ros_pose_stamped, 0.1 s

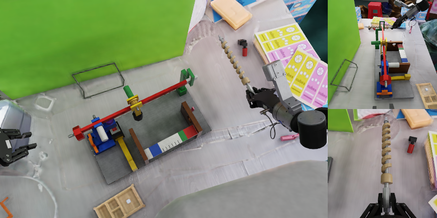R 370 -314 74, 71 7 -70, 9 -100 -1, 14. L 380 318 233, 12 -79 -61, -99 -15 0, 25. Camera 117 64 928, 32 -11 -94, -32 -95 0
right_pose: {position: {x: 0.3698, y: -0.3135, z: 0.0741}, orientation: {x: -0.921, y: -0.038, z: -0.388, w: 0.021}}
right_gripper: {position: 0.0145}
left_pose: {position: {x: 0.3797, y: 0.3177, z: 0.2327}, orientation: {x: 0.680, y: -0.583, z: 0.338, w: 0.288}}
left_gripper: {position: 0.0251}

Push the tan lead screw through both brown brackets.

right_pose: {position: {x: 0.3762, y: -0.3449, z: 0.1201}, orientation: {x: -0.907, y: -0.114, z: -0.404, w: 0.032}}
right_gripper: {position: 0.0000}
left_pose: {position: {x: 0.3798, y: 0.3177, z: 0.2327}, orientation: {x: 0.680, y: -0.583, z: 0.338, w: 0.288}}
left_gripper: {position: 0.0261}
